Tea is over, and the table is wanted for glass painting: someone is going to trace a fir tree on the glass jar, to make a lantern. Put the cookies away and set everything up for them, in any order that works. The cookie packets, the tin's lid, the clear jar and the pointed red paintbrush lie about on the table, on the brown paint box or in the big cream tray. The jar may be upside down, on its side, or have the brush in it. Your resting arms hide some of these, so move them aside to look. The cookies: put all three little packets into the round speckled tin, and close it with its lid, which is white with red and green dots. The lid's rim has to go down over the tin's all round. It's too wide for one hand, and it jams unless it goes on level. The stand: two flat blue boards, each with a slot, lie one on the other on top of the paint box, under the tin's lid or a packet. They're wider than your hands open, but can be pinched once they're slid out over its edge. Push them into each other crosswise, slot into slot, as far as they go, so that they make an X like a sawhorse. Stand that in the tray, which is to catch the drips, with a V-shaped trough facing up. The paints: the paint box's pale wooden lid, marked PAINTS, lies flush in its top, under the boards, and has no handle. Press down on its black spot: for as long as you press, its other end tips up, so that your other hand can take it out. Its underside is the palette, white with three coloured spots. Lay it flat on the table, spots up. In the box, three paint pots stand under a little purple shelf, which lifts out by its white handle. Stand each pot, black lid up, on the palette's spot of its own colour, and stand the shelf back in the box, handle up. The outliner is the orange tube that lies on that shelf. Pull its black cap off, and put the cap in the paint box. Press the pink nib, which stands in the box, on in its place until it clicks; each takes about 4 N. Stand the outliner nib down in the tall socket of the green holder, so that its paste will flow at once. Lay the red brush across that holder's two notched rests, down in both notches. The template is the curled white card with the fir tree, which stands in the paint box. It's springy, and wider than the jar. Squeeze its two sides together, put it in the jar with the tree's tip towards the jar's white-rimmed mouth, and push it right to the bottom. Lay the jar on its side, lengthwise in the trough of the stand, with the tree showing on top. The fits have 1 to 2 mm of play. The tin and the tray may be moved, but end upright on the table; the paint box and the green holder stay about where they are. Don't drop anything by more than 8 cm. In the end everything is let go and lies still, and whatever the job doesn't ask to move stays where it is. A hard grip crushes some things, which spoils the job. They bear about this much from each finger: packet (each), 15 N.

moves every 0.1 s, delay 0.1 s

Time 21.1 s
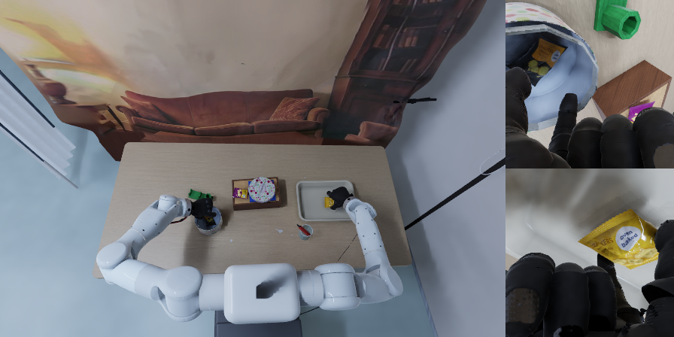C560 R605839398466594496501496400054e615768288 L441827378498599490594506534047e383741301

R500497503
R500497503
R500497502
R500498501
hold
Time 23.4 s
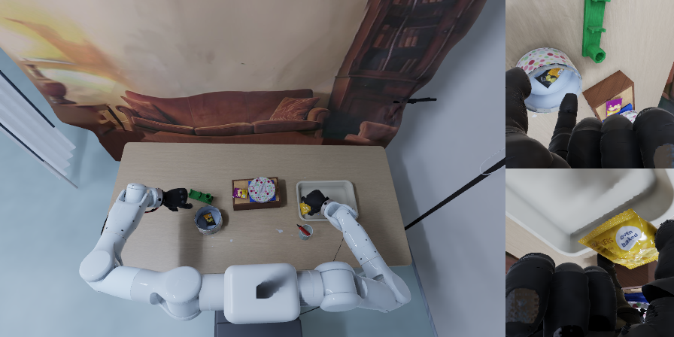C560 R567823383468594488527496404054e618765280 L414800379498599490594506533047e378730292

R477495493500496500490 L494494502
R470494493500495500490
R463492492500493500490
R478494496500496500490
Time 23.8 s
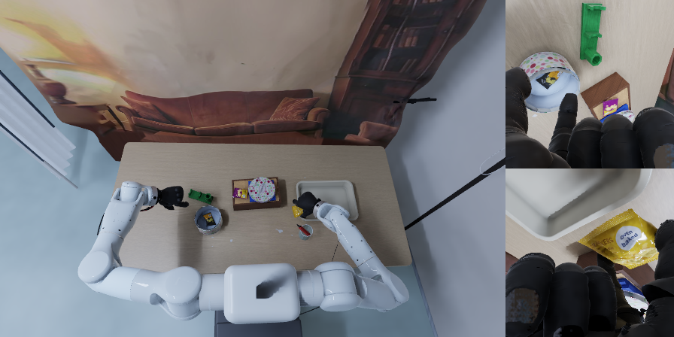C560 R556820380469594485533496406054e616767281 L412799379498599490594506534047e378729292

R477496496500496500490
R470498495500495500490
R462496494501493501490
R476497497500496500490
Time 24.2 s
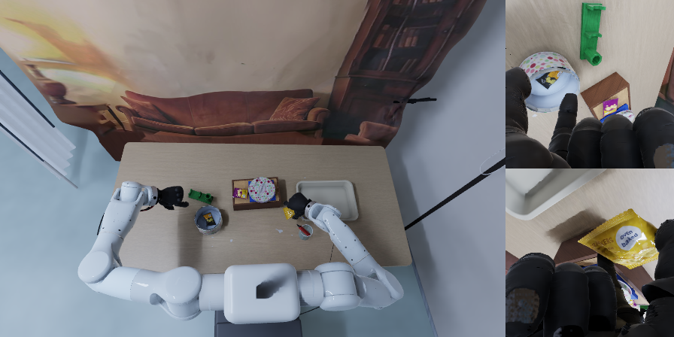C560 R545819378470594483540496408054e613770284 L412799379498599490594506534047e378729292

R476499497500496500490
R469500497500495500490
R462500495500494500490
R475499497500496500490
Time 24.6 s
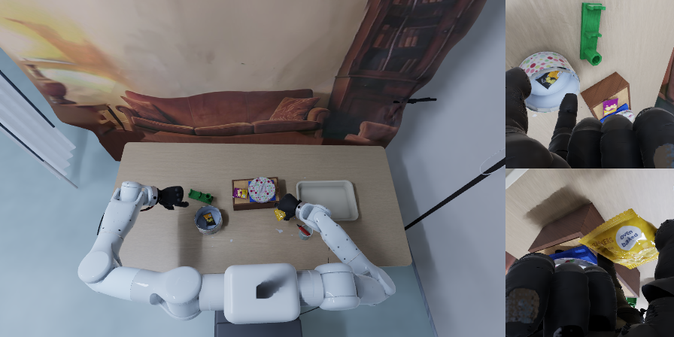C560 R534819376471594481545496411054e609774287 L412799379498599490594506534047e378729292

R475499497500495500490
R469499497500494500490
R463500496500494500490
R477501498500496500490
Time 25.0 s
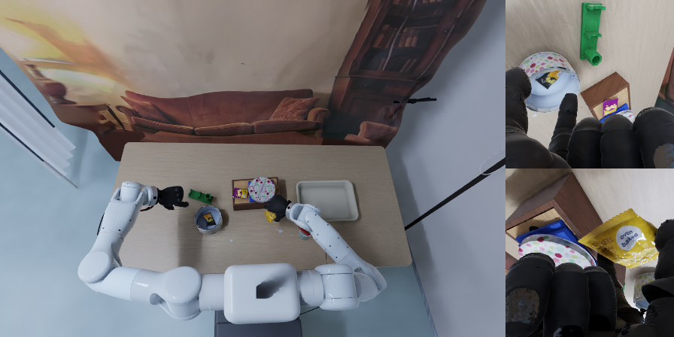C560 R522818375473594479551496414054e603778291 L412799379498599490594506534047e378729292

R476501498500496500490
R470501498500495500490
R462500495500493500490
R477501498500496499490
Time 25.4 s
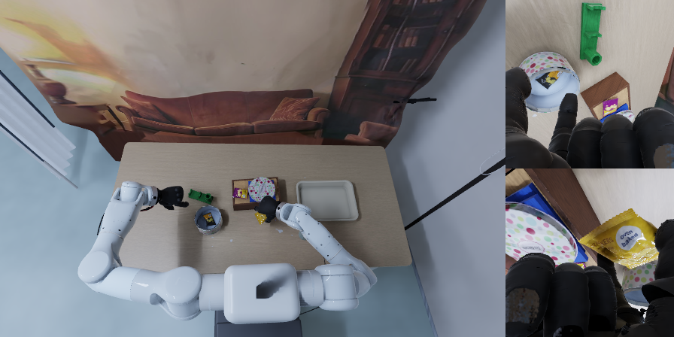C560 R510818373474594477557496418054e597782295 L412799379498599490594506534047e378729292

R476501499500496500490
R470502499500495500490
R463502498500494500490
R477502499500496499490
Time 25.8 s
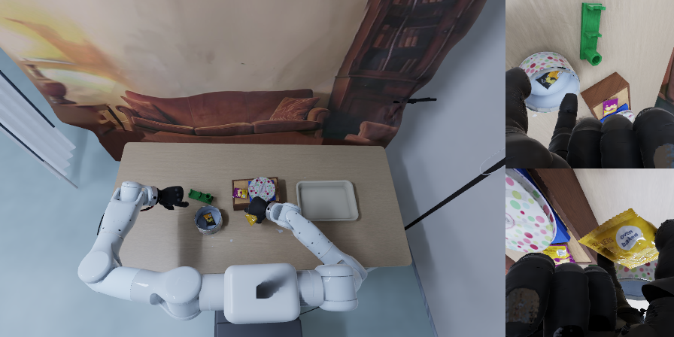C560 R498819373475594476563497422054e589784300 L412799379498599490594506534047e378729292

R477503500500496499490
R470504502500495499490
R463504501500493500490
R478503501500496500490 Le500495502
